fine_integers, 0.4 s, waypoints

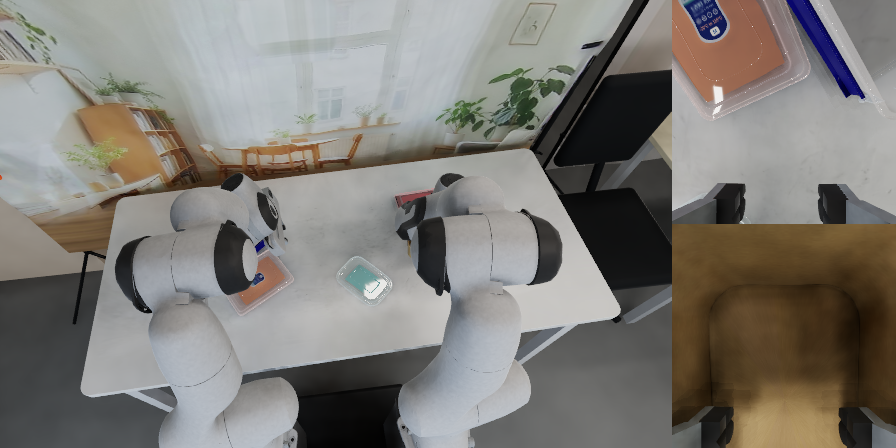R 470 -322 118, -3 -1 -100, 98 -19 -3, 59. L 548 139 125, 0 -34 -94, 99 11 -3, 41. Camera -131 20 1182, 55 -4 -83, -10 -99 -2
47045,-32185,11803,-24181,-19851,435,5942,54772,13921,12485,19195,21505,-3743,4085

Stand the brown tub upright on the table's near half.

42438,-36509,12185,-23735,-20600,-50,6551,54771,13921,12485,19197,21509,-3738,4178
